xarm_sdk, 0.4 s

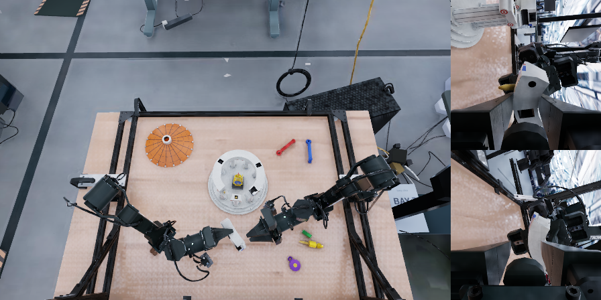R -166 -62 121, -41 90 -15, 22 25 94, 38. L -150 13 125, 32 -94 -11, -3 -13 99, 29. Camera -265 1 1040, 41 3 -91, 1 -100 -2
right.set_servo_cartesian([-166.0, -61.7, 120.7, 98.9, -17.5, -158.5])
right.set_gripper_position(402)
left.set_servo_cartesian([-150.0, 12.6, 124.9, 96.2, -4.1, 18.6])
left.set_gripper_position(303)

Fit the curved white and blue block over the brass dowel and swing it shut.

right.set_servo_cartesian([-161.8, -83.8, 114.5, 105.1, -22.2, -160.1])
right.set_gripper_position(403)
left.set_servo_cartesian([-137.2, 12.7, 132.1, 102.7, -1.6, 16.2])
left.set_gripper_position(0)
